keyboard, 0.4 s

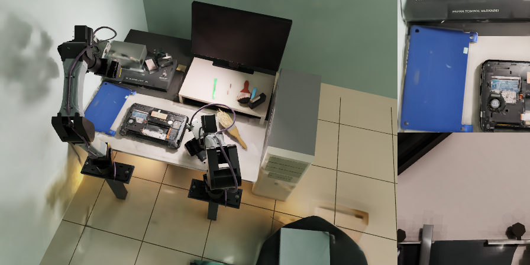R -5 1271 698, -30 86 42, 81 0 59, 82. L -365 978 854, 11 88 46, 98 -1 -22, 94. Camera 1284, 0 86 51, 100 0 0

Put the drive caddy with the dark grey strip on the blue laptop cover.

R> r6 x41
